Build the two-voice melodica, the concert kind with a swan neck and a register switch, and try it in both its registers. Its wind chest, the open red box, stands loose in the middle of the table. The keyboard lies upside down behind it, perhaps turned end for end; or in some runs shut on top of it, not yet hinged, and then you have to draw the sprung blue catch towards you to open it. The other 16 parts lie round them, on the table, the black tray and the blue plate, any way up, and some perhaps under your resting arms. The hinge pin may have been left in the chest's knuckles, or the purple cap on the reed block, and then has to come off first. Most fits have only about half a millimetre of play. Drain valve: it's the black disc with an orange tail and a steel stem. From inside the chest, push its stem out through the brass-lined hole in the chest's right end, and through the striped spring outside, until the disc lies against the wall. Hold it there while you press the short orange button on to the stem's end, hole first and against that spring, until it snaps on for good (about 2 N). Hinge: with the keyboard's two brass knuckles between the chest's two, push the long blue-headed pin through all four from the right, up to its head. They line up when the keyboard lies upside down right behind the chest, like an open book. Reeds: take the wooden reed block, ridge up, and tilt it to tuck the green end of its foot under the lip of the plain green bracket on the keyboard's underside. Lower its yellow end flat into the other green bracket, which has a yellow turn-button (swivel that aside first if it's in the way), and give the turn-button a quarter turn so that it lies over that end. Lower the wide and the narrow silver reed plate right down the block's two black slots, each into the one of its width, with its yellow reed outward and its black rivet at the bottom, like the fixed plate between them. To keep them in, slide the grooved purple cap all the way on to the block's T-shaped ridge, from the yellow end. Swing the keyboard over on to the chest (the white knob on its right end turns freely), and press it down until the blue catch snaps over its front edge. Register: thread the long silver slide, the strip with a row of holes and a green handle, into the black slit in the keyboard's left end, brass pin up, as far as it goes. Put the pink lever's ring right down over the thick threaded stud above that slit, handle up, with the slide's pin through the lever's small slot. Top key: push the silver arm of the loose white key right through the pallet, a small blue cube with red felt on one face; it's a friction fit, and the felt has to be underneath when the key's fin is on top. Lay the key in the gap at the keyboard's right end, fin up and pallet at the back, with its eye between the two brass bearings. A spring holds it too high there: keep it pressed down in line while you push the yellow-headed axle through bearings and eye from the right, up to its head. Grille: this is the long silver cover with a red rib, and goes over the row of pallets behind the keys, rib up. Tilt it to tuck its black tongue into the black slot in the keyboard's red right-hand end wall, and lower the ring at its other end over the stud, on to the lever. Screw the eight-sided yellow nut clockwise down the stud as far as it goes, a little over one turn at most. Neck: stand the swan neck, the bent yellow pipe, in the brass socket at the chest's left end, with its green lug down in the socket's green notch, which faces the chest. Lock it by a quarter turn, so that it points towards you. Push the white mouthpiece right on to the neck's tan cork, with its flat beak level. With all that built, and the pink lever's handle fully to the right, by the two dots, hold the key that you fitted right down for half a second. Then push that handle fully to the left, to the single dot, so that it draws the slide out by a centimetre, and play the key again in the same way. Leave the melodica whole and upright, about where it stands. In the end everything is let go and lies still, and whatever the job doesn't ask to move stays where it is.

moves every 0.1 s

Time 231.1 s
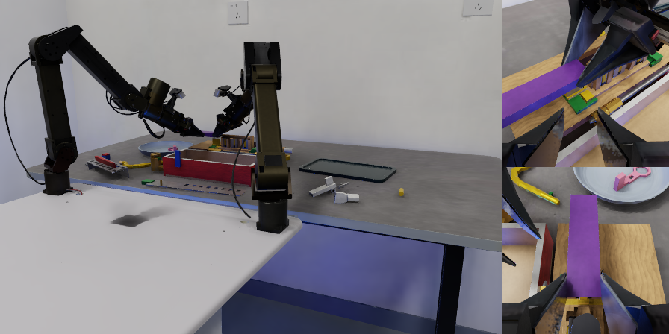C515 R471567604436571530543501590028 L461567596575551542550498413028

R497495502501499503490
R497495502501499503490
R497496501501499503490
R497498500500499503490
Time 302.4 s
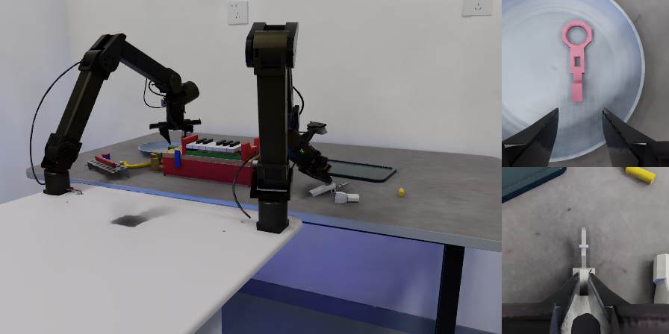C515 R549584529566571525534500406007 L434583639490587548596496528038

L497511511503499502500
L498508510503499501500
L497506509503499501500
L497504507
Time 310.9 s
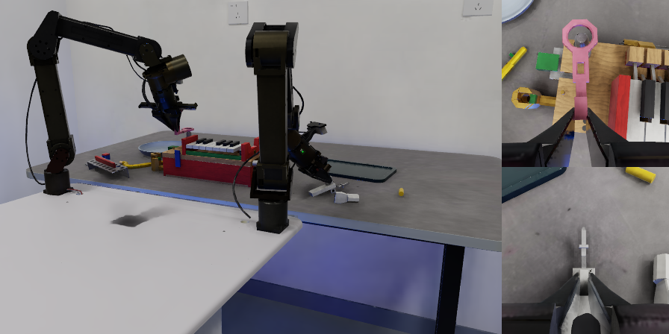C515 R549584529566571525534500406007 L444560576514588546596500470009

L500498502
L500498501
L500497501
L500497502
L500497502
L500497501
L500497501
L500497502
L499497502
L500497501
L500502502
L500506503502499498492
L500509503502499498492
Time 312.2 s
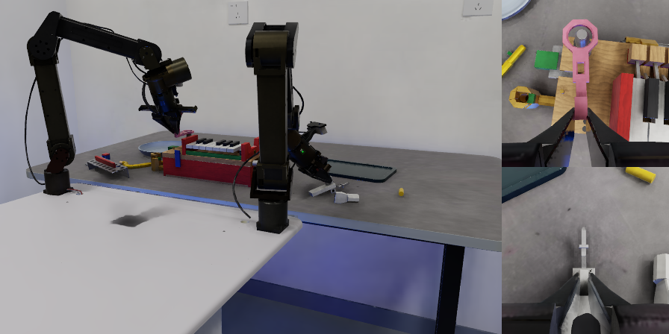C515 R549584529566571525534500406007 L444562576514587546596500471009

L501508503502499498492
L501507502502499498492
L501506502
L501505502
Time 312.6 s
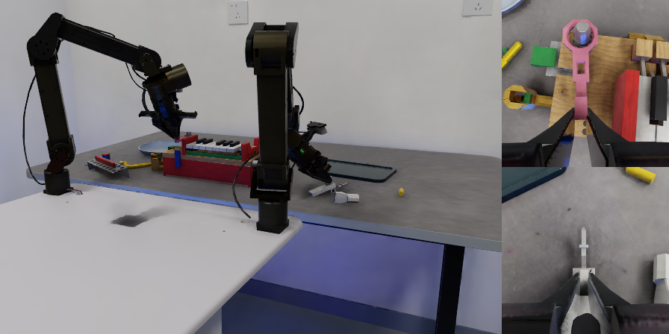C515 R549584529566571525534500406007 L444566576515587547596499471009

L501504502
L501505502
L501505502
L500503502
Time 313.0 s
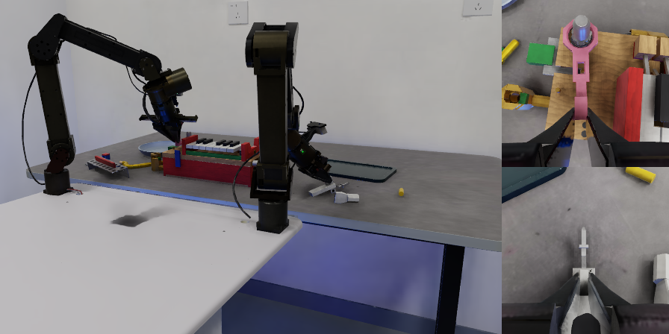C515 R549584529566571525534500406007 L444568576515587547596499471009

hold
L501499501
L501498501
L500498502
L500498502
L500498501
L500498501
L500498502
L500498502
L500498501
L500498501
L500498502
L500498502
L501499502
L502500502501498500492
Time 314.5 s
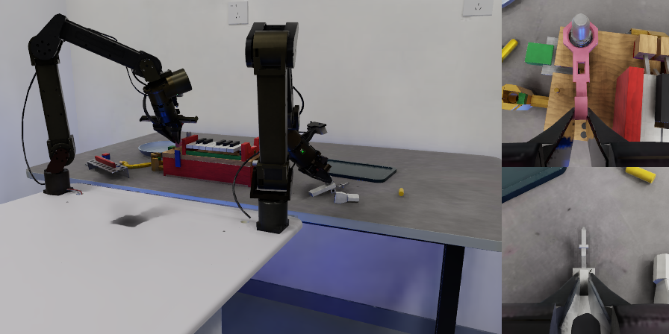C515 R549584529566571525534500406007 L445569576515587547596499471009

L502500502
L501498502
L501497502
L500497502
L500497502
L500497501
L500497501
L500497502
L500497502
L500497502
L500497501
L500497501
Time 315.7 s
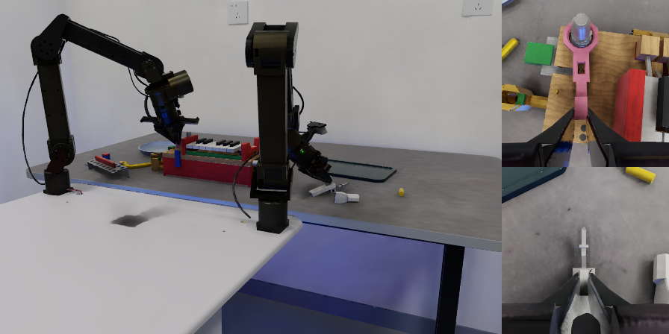C515 R549584529566571525534500406007 L445570577514587547596500472009

L500497501
L500497501
L501497501
L501497500
L501498500
hold
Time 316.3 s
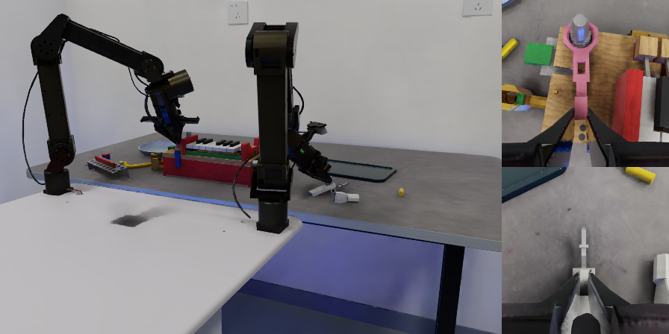C515 R549584529566571525534500406007 L445569577514587548596500473009

hold
hold
L500498501
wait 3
L500501500
L500503500
L501504500
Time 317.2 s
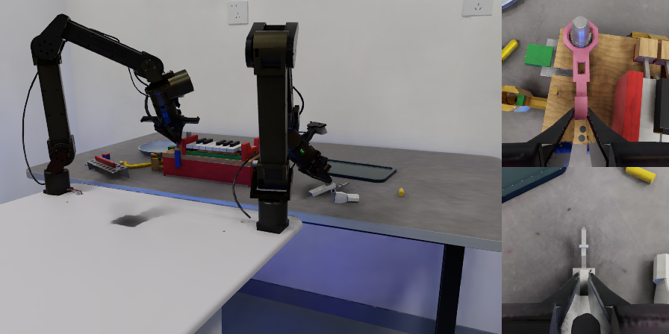C515 R549584529566571525534500406007 L445569577514586548596499473009

L500506499
L500506499
L500507500
L500507500
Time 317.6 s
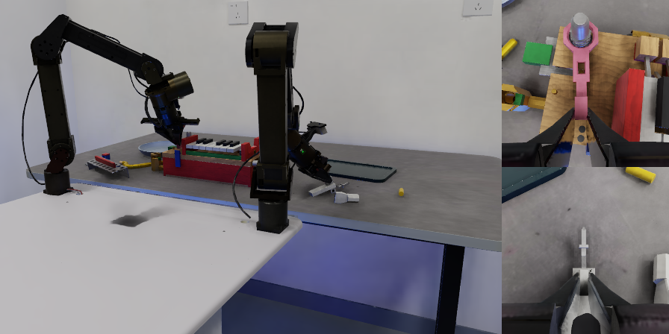C515 R549584529566571525534500406007 L445570577514586549596499473009

L501508499
L501507498
L501507498
L501507498
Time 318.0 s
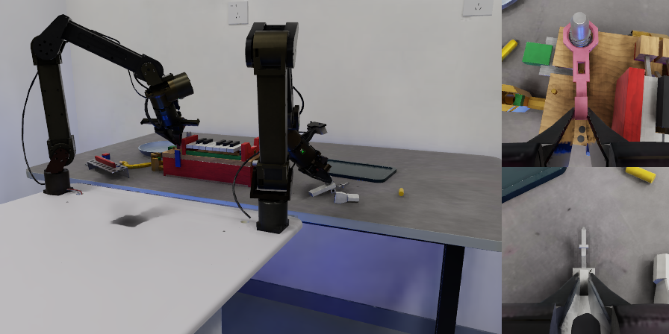C515 R549584529566571525534500406007 L445570577514585550596500473009

L501507498
L501506498
L501506498
L501505498
L501505498
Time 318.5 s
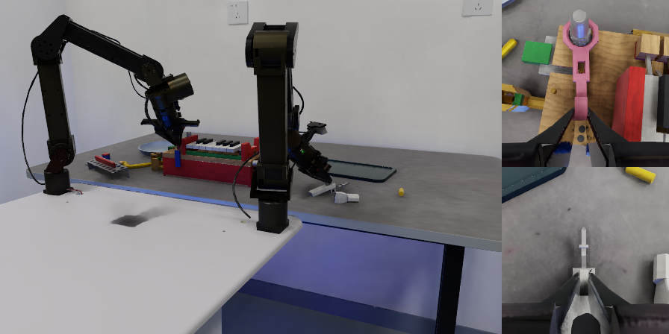C515 R549584529566571525534500406007 L445571577514585550596500473009

L501505498
L501504499
L501502499
L501501499
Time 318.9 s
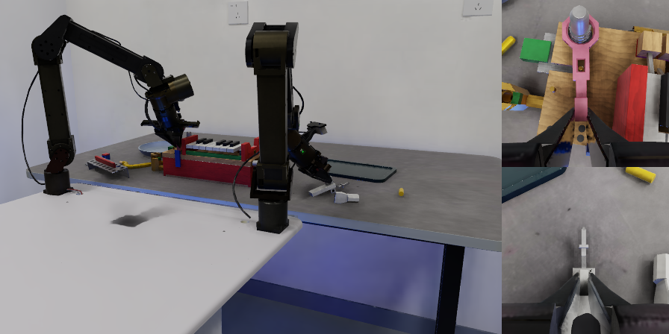C515 R549584529566571525534500406007 L445572577514586549596500473009

hold
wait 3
L501499499497500500492
L501497499495501501492
L500495499493501502492
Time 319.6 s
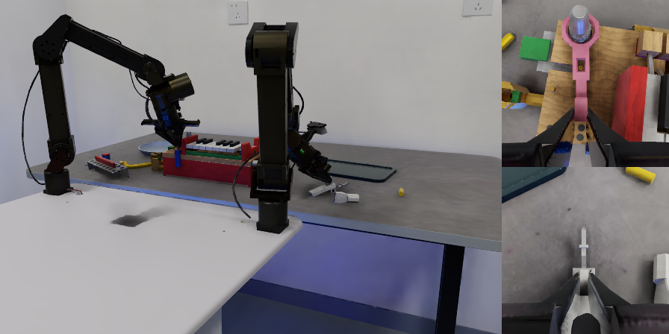C515 R549584529566571525534500406007 L445571576513588545596499473009

L500494499493501502492
L500494499494501502492
L500494499494501502492
L500495499497501501492
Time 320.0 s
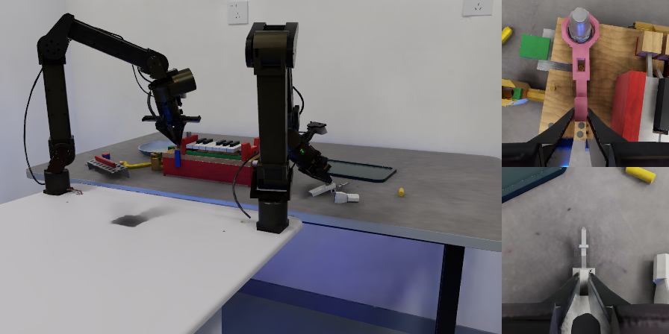C515 R549584529566571525534500406007 L445570577512592537596499474009

L499497499
L499498499
L500498499
L500498499
L499498499
L499498499
L500498499
L499498499
L499498500
L499498500
L500498499
L500498499
L499497499
L498497498
L498497498
L498497499
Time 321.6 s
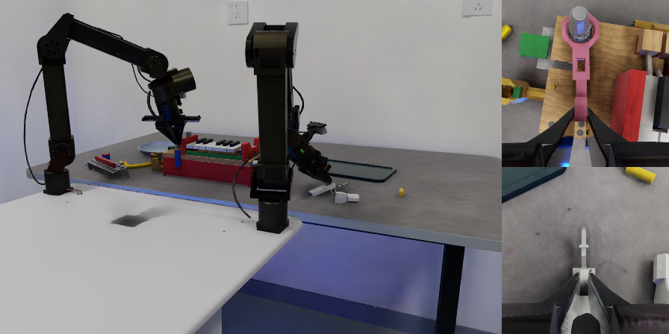C515 R549584529566571525534500406007 L445570576512592536596498473009

L498497500
L498497500
L498498501
L498498501
L498498501
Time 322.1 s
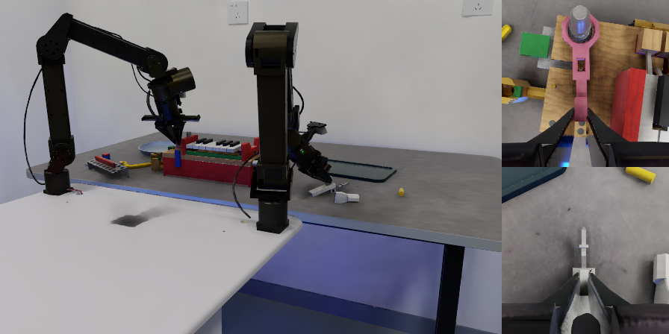C515 R549584529566571525534500406007 L445570576512592536596498473009

L498498501
L499499501
L499499502
L499499502
L499499501
hold
L499499502
L499499502
L499500501
L499501501
L499501502
L500501502
L500501502
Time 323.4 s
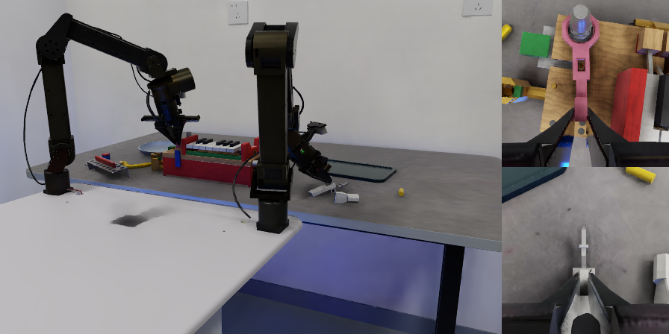C515 R549584529566571525534500406007 L445570576512592536596498473009

L499501502
L499501502
hold
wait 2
L500502501
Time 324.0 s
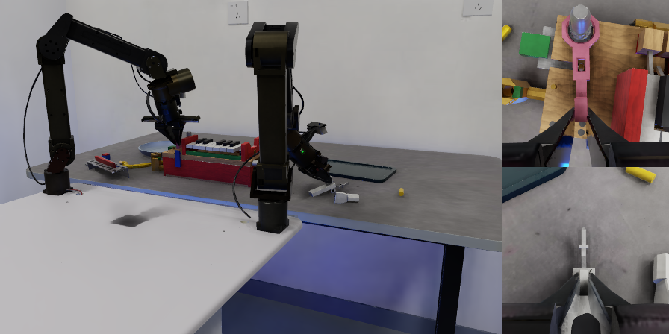C515 R549584529566571525534500406007 L445570576512592537596498473009

L500503501500500502492
L500503501
L500502501
L500502501
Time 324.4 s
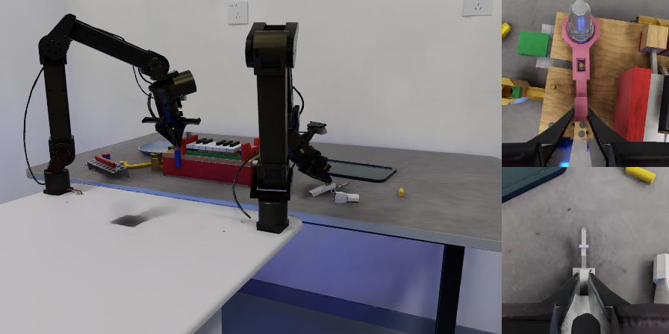C515 R549584529566571525534500406007 L445572576511593536596500473009

L500503501499500501492
L500502501
hold
hold
hold
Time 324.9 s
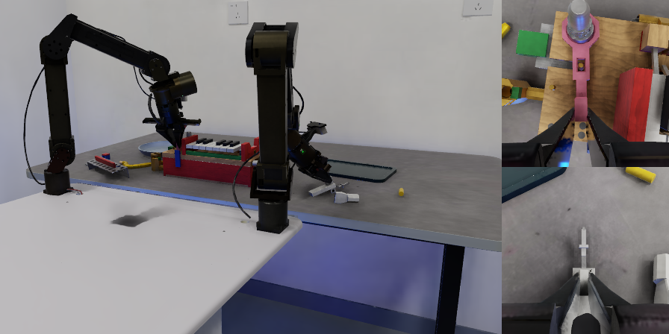C515 R549584529566571525534500406007 L445572576510593536596500472009

hold
hold
L500500499500500500518
L500500499500500500518
L500500500500500500513
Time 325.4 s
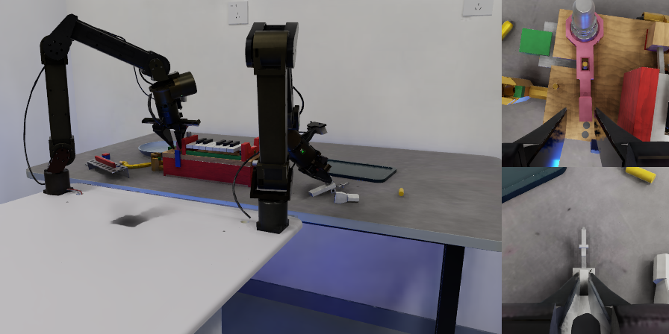C515 R549584529566571525534500406007 L444573576509593535596501473024

L503499501
L503499500
L503499500
L503499500
L503499500
L503499500
L503499500
L503499500
L503499500
L503499500
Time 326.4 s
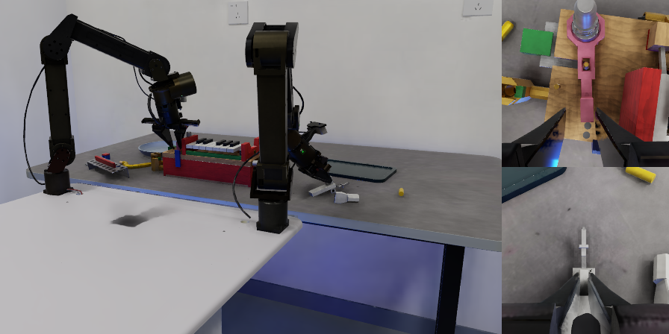C515 R549584529566571525534500406007 L444573577509593535596501473025

L503499500
L503499500
L503499500
L503499500
L503499500
L502499500
L502499500
L502499500
L502499500
L501489497
L500478494
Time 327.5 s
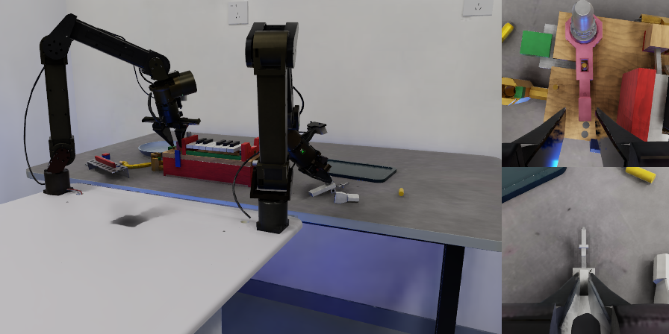C515 R549584529566571525534500406007 L445570576511593536596500472025

L494473494
L482477497500500503500
L467492508501500506500
L459502517501501506500
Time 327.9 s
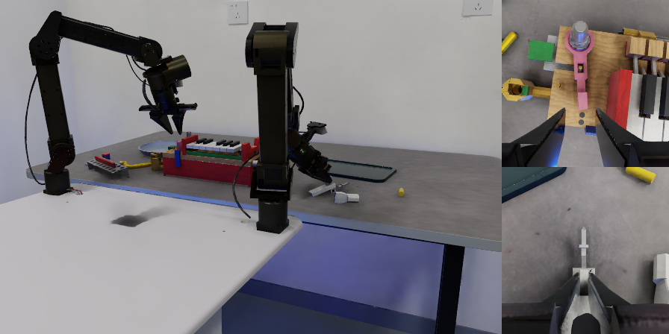C515 R549584529566571525534500406007 L443562576516592536596495471026

L459508519501502506500
L462508519502503505500
L462509520502503504500
L460509521502503504500
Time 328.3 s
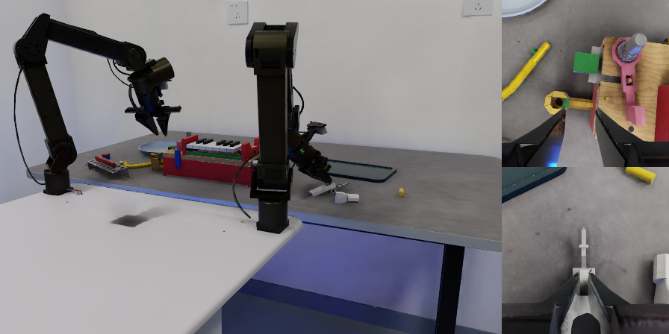C515 R549584529566571525534500406007 L431564585516591538595496470026

L472507512501503505500
L473507511500503505516
L466509515500503504516
L459510519501503504509
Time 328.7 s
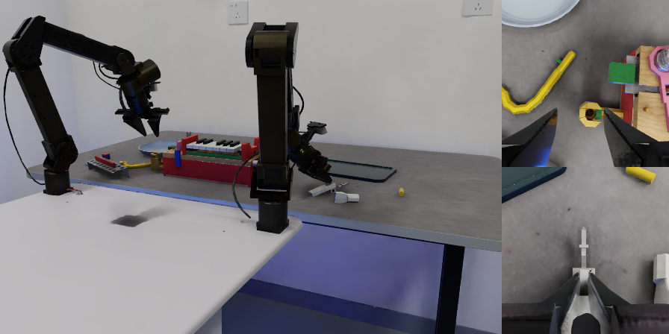C515 R549584529566571525534500406007 L421566592518590540594496467041

L473508510500503504500
L474508509499503504500
L468510513499503503500
L460511517500503504500
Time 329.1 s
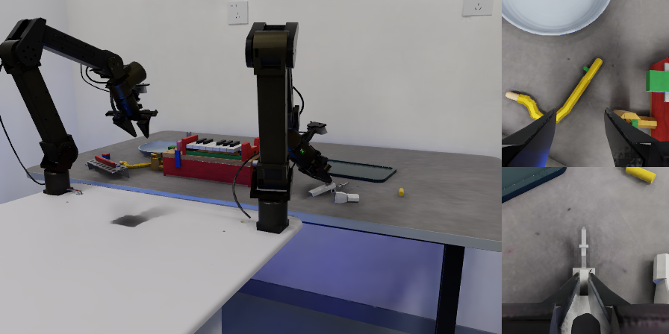C515 R549584529566571525534500406007 L412568598519589541594496465042

L474508508499503504500
L475508508499503503500
L469510512499503503500
L463512515499503503500
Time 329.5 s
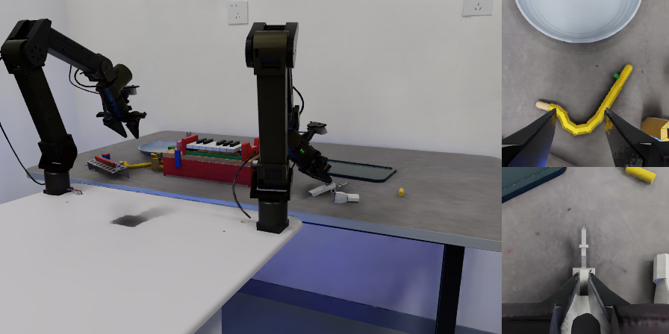C515 R549584529566571525534500406007 L403570605519588543593498463042

L476509506498504503500
L477509506498504502500
L471510510498503502500
L464511514499503502500
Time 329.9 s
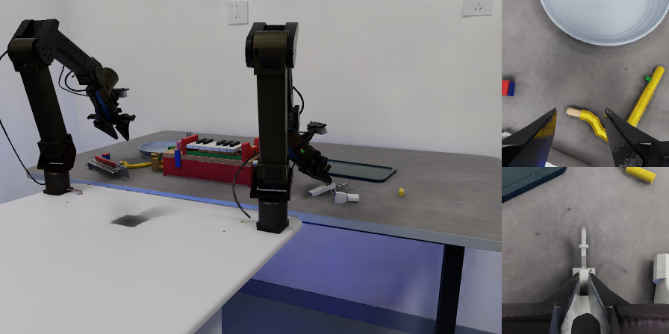C515 R549584529566571525534500406007 L393573612520588543592498460042

L478507506499503502500
L479507507499503501500
L473509511498503501500
L468510513498503501500
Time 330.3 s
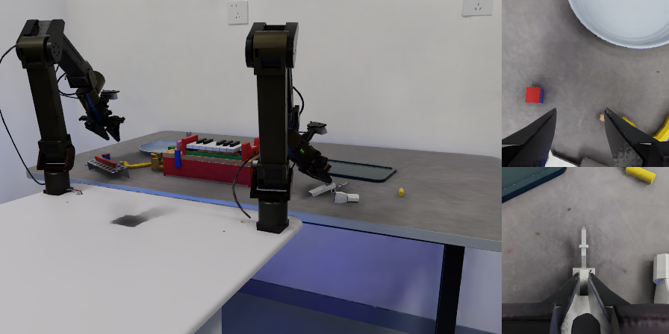C515 R549584529566571525534500406007 L384575618521587544591499458042

L479507506498503501500
L484506503498503500500
L484507502497502500500
L484507502497502500500
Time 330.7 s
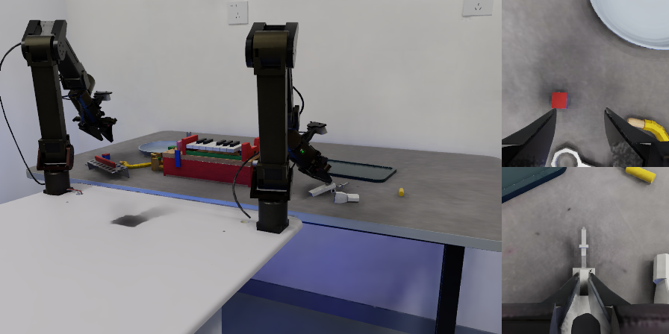C515 R549584529566571525534500406007 L377576623523586545590499456042

L487506500497502500500
L489506499497501500500
L491506497497501500500
L492505496497501500500
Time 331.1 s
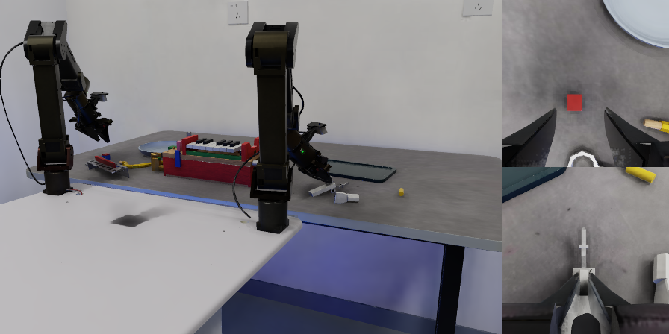C515 R549584529566571525534500406007 L374577625524586545589500454042

L492505496497501500500
L492506497497501500500
L493506496496500500500
L495505494496500500500
